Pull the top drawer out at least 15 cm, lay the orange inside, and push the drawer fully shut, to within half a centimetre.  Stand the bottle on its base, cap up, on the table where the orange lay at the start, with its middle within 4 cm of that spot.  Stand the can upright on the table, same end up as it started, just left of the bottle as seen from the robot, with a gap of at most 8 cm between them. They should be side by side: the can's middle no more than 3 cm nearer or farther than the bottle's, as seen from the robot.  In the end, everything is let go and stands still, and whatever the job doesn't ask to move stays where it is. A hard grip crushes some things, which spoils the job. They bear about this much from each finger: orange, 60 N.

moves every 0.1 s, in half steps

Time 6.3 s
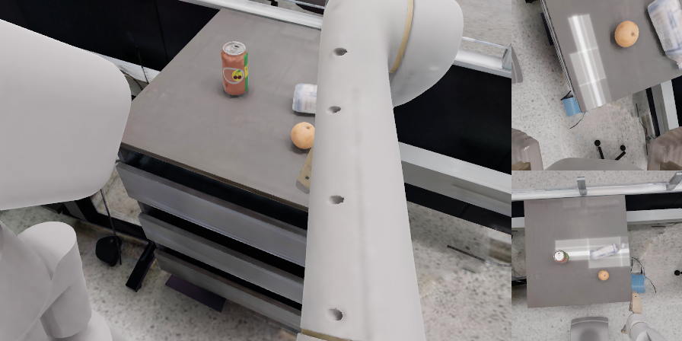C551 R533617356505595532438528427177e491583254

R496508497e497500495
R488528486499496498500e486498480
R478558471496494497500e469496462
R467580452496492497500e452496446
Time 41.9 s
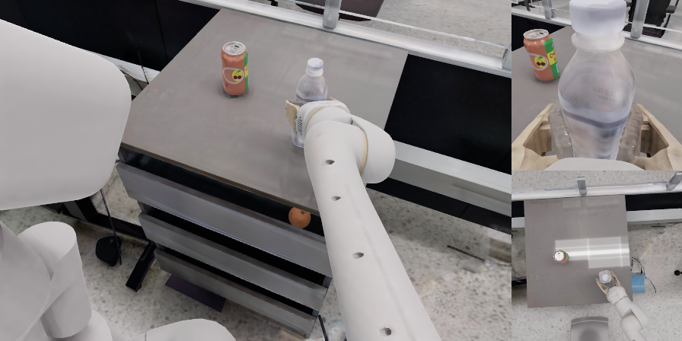C551 R526634403491546588400500491061e511597250

R500494500
R500496500
R500496500
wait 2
R502510499
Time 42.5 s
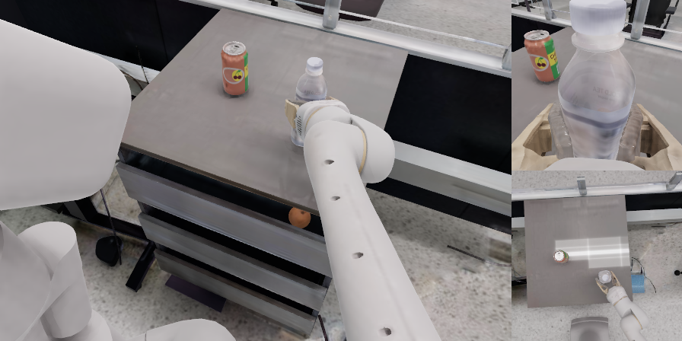C551 R526633403491546588400500491061e511597250

R502520499
R500524500
R498520501
R500516500
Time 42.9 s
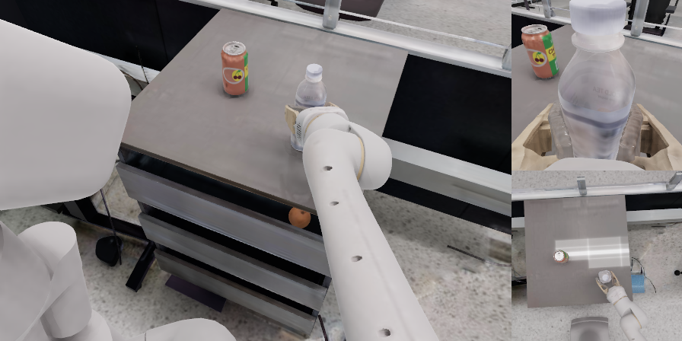C551 R526637403492546589400500491061e512597250

R500514500
R500512500
R500512500
R500512500
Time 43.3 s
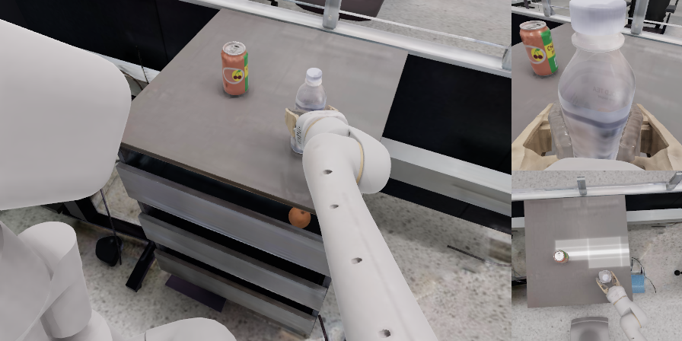C551 R526639403492545589400500491061e512598250

R498512501
R498510501
R500508500
R500508500
R499508498
R499508498
R499508498
R499508498
R499508498
R499508498
R499506498
R500506500
R500506500
R499506498
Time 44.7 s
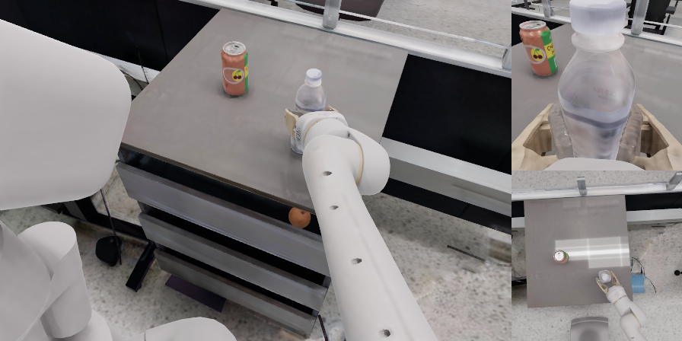C551 R526639403492545589400500491061e512598250

R499506498498500501540
R500506500498500501540
R500502500500500500537
R500492504503500501517
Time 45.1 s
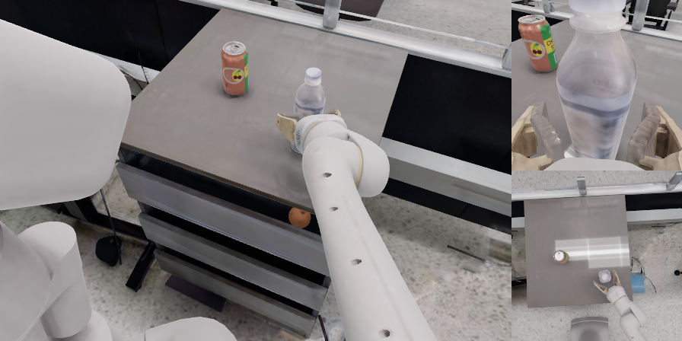C551 R526642403491546588400499491102e512598250

R500492504
R500490504
R501490502
R501490502
R503480476
R506470454
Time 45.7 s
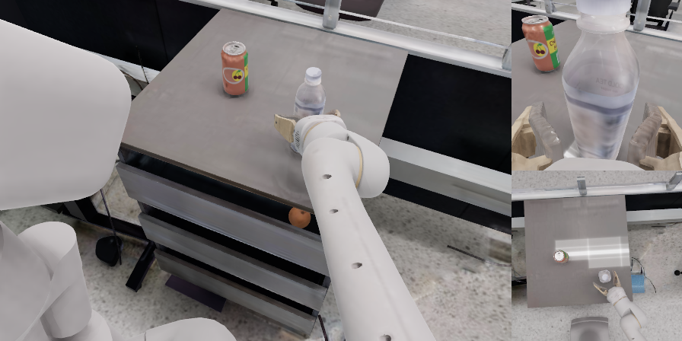C551 R525640400491547588401499490103e512599248

R513466446
R511470454
R508474467
R509464464
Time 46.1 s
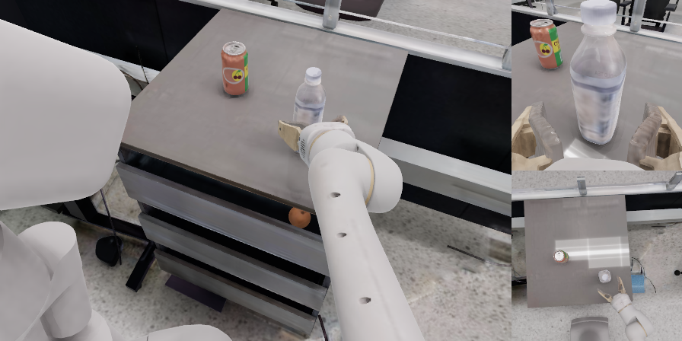C551 R527636392491546588400499490103e512602239

R508450458
R508462471
R506482490
R502494499
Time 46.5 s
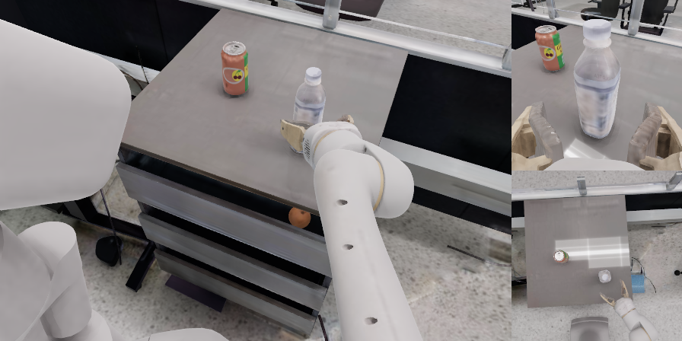C551 R527631387491546588400499490103e511604235

R500494500
R500494500
R500494500
R502494499
R502494499
R502494499
R502494499
R502494499
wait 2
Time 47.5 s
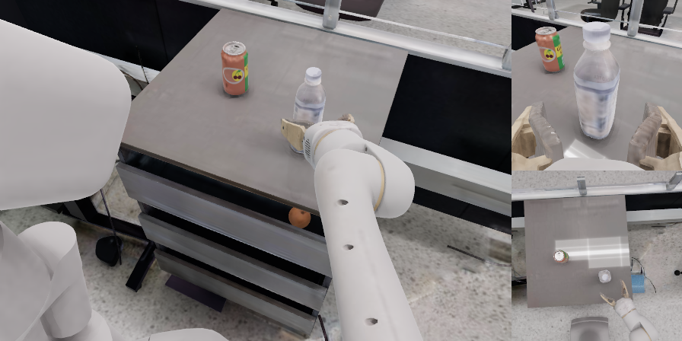C551 R528631387491545589400499491103e510603235

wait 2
R493478504497500499500e492488506
R468424512495500498500e471464517
R434376524492500497500e451438536
R409368533487500497500e442430549
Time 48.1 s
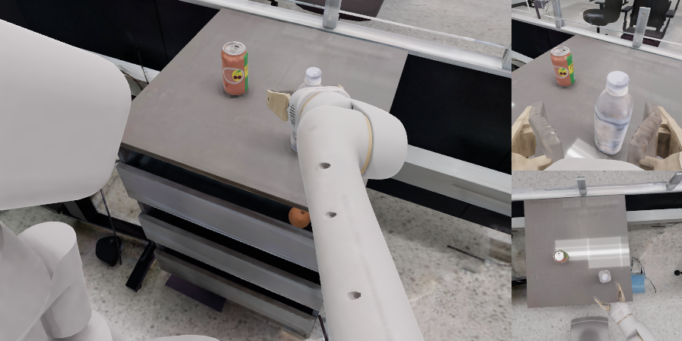C551 R518611390491548587401499490103e505597238

R405396534487500500500e449438555
R433442527489500501500e468460543
R474486515494500501500e485482523
R499506507
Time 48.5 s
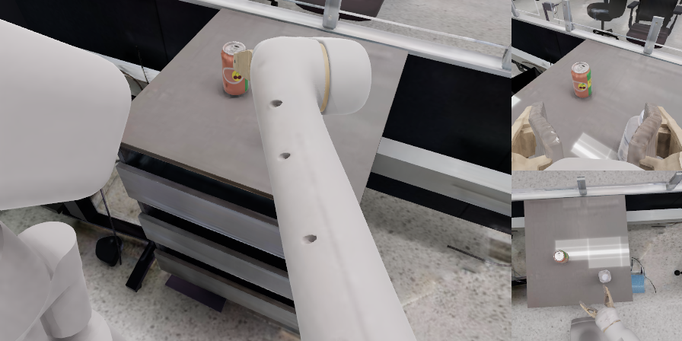C551 R506600393490553584401498489103e499590244

R503508505
R501506506
R501506506
R502506504
R502506504
R502504504
R502504504
R502504504
R501504502
R501504502
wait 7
R497514526494500501500e506494530
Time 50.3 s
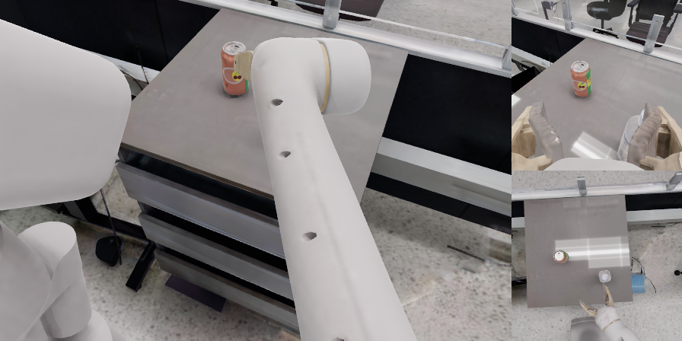C551 R507601394490554584401498490103e499589248

R487552585478498505500e517480604
R456598657462496504500e513466695
R418632701450494498500e489464757
R391640701447494489500e450472769
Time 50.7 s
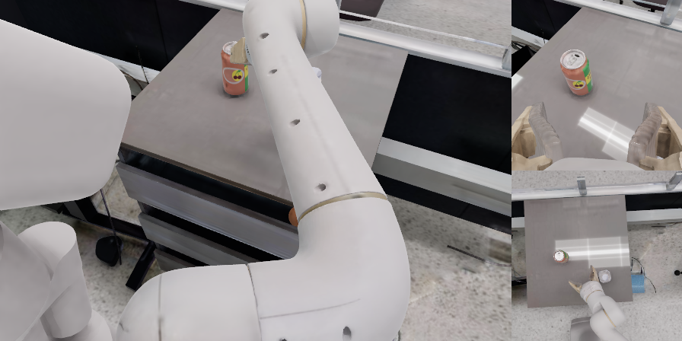C551 R499618423490573567401495491103e499584279

R383620667458496483500e425484733
R427594604470500486500e437496651
R451534545487496493500e465498567
R472504516
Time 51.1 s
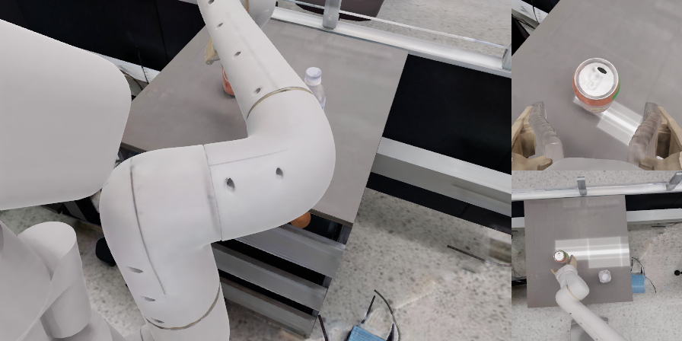C551 R486633441495584554400500490103e489582308

hold
hold
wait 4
R497524517500500500495
R495548534500500500495
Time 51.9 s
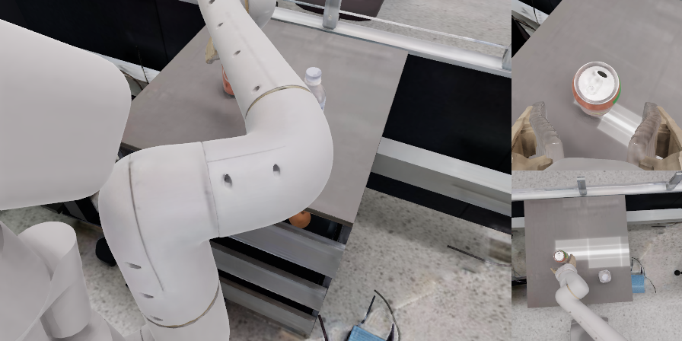C551 R486635443495584554400500490101e488582310

R494566541
R497552529
R498544523
R499538525
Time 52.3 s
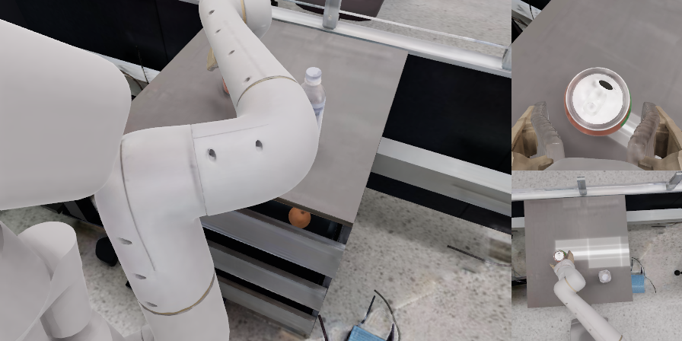C551 R485644450495584554400500490099e485583316

R498538523
R499530516
R499516507500502500460
R501506502500502500460
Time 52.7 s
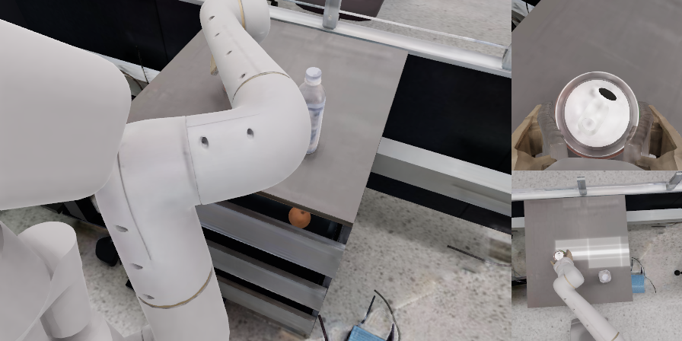C551 R485649452495584554400500491081e483583320

R500500500502500499460
R498500501500498500460
R497500499500498500460
R497500499500500500460
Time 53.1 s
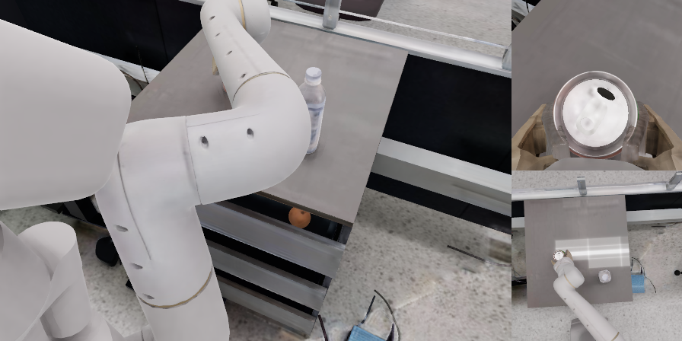C551 R485649452495584554400500490076e483583320

R500476500
R497452499
R495460503
R494480501
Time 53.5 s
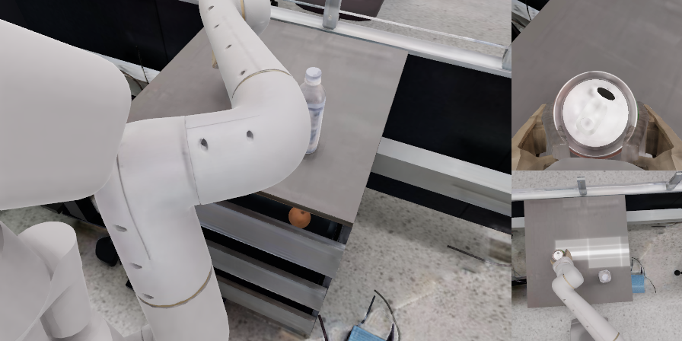C551 R485644452496584553400501491076e483583320

R497492499
R497492499
R496492500
R496494500
R496494500
R497494499
R497494499
R497494499
R497494499
R497494499
R496494502
R496496502
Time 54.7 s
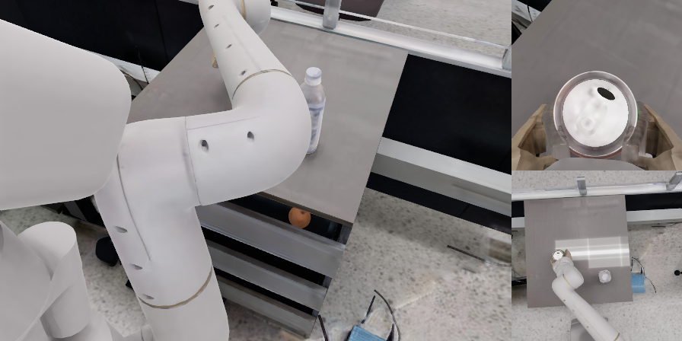C551 R485643452495584554400501491076e484583319

hold
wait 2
R506496481500504500490e509496482
R524492436498512501490e534492438
R546488383496520502490e563492385
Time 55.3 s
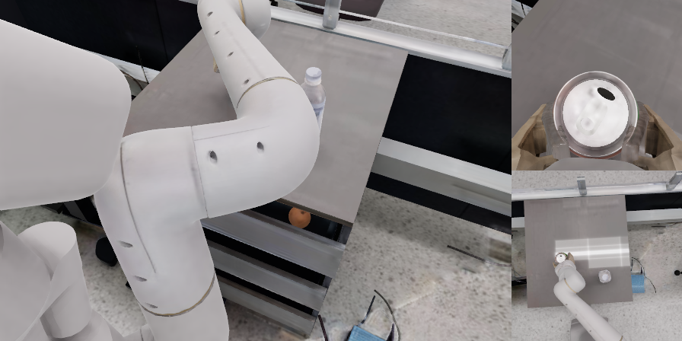C551 R488644444499585552400501497076e487583311

R561484350499526503490e583504350
R577490347503530501490e591520339
R581500367505528497490e586534360
R525496425508510503490e565534411
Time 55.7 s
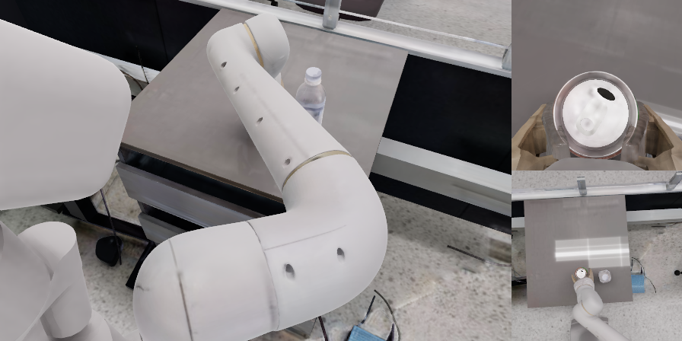C551 R502644417510585552401501516076e502585286

R501492470505502502490e528516461
R500496491
R496500500
hold
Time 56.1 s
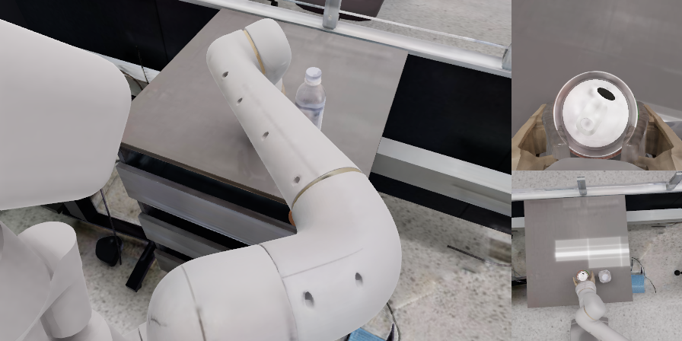C551 R502643415510584553401500517076e505587282

hold
R500508500
R500516500
R500518500
R500514500
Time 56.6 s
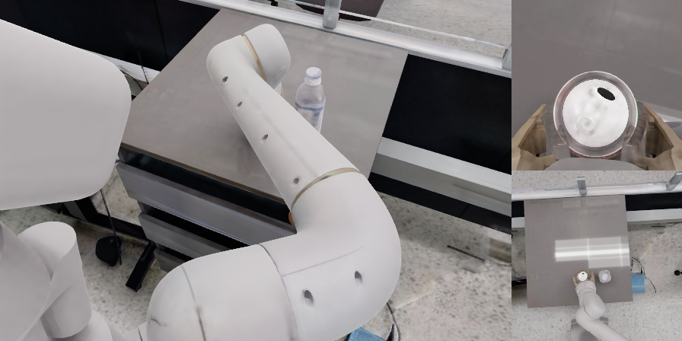C551 R502646415509584553401500517076e505587282

R500512500
R500512500
R500512500
R500512500
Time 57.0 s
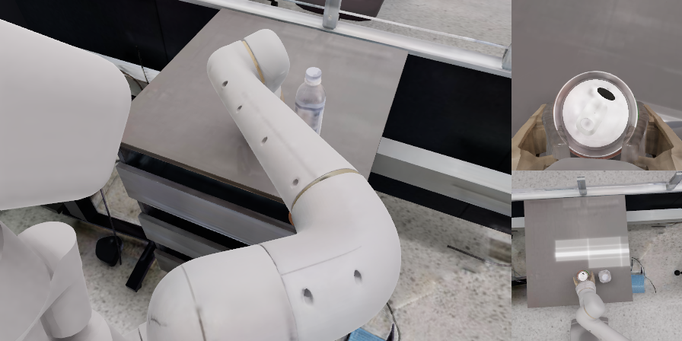C551 R502648415509584553401500517076e505587282

R502510499
R502506499
R503502501
hold
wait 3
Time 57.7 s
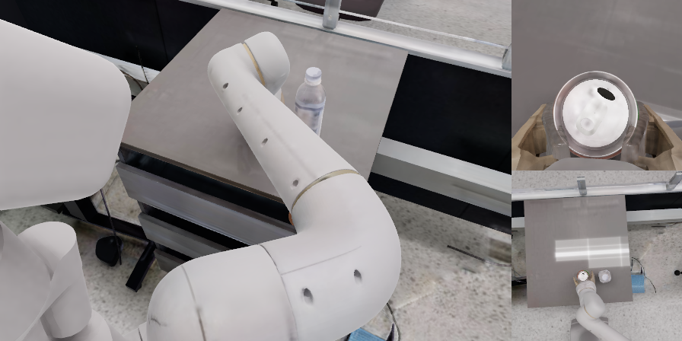C551 R502649415509584553401500517076e505587282

R500500500500500500519
R500500500500500500519
R500500500500500500516
hold
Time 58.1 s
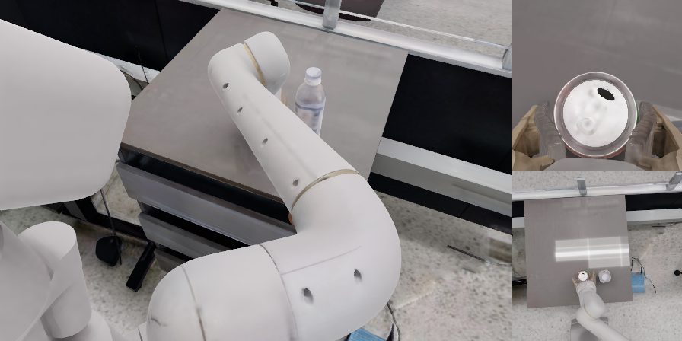C551 R502649415509584553401500517093e505587282

hold
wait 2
R495460473
R492418448
R494386445
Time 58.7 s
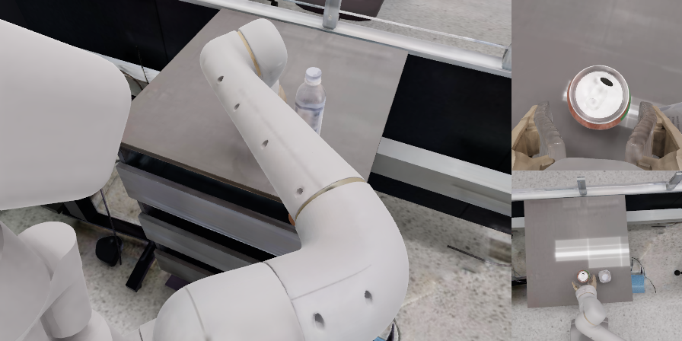C551 R501639409510585552401501517093e507588278

R498380452
R498426474
R500474491
R501498497
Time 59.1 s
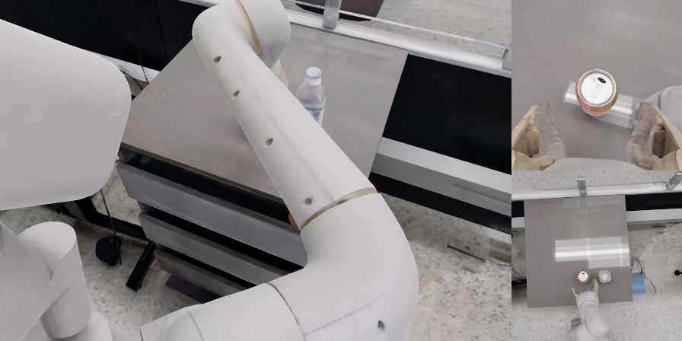C551 R500627405510584553401500517093e508590274

R501498497
hold
hold
hold
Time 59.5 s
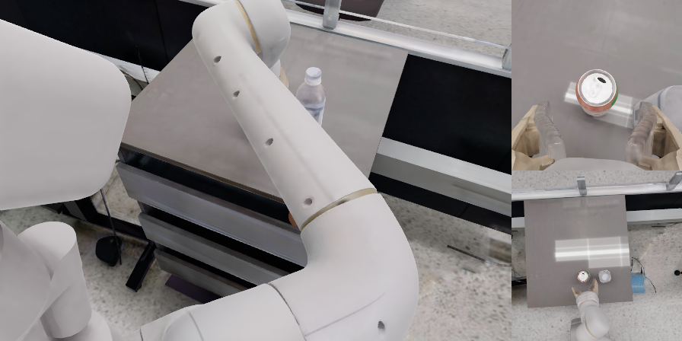C551 R500627405510584553401500517093e508590274

hold
hold
hold
hold
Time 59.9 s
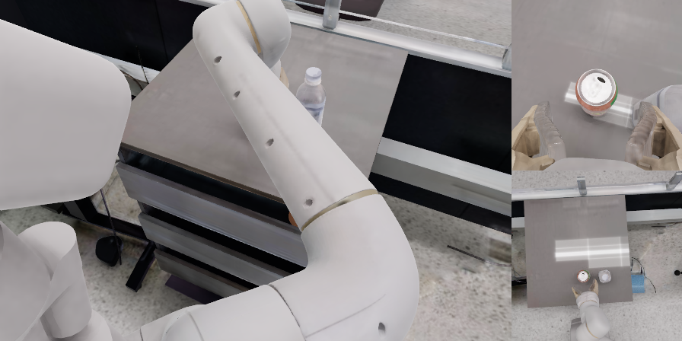C551 R500627404509584553401500517093e508590274

hold
hold
hold
hold
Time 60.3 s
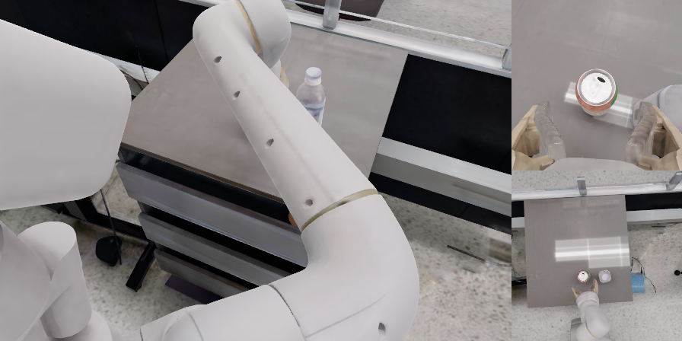C551 R500627404509584553401500517093e508590274

done
